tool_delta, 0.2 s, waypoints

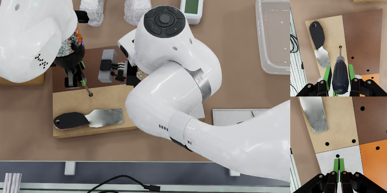R -20 743 280, -12 99 1, 6 0 100, 5. L -183 666 300, -2 100 0, -8 0 100, 40. Camera 856, -3 94 34, 100 3 0

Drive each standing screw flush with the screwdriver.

R500500500500500500495 L502501501500499500460
